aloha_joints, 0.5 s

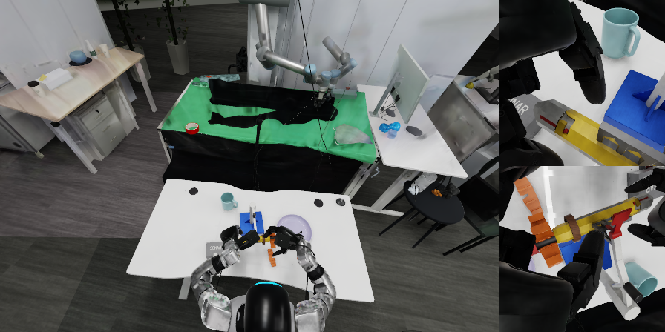R joints -34 -40 21 -24 -1 49 35, 278 -36 224, -36 70 -61, 89 45 -1, 73, tips -13 42 132, -14 127 131, -48 45 62. L joints -39 34 -42 -19 -14 84 22, 327 90 137, 5 -36 -93, -99 -17 1, 57, tips 3 -55 133, 2 -120 133, -40 -46 63. Camera -86 56 1163, 66 2 -75, 5 -100 2
[-0.684, 0.596, -0.738, -0.334, -0.252, 1.465, 0.376, 0.57, 0.003, -0.055, 0.133, 0.002, -0.120, 0.133, -0.040, -0.046, 0.063, -0.595, -0.691, 0.371, -0.415, -0.011, 0.853, 0.617, 0.71, -0.013, 0.042, 0.132, -0.014, 0.127, 0.131, -0.048, 0.045, 0.062]

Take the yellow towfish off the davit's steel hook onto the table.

[-0.663, 0.554, -0.758, -0.283, -0.232, 1.438, 0.407, 0.16, 0.004, -0.061, 0.132, 0.003, -0.114, 0.132, -0.040, -0.046, 0.063, -0.595, -0.691, 0.371, -0.415, -0.011, 0.853, 0.617, 0.69, -0.013, 0.042, 0.132, -0.014, 0.127, 0.131, -0.048, 0.045, 0.062]
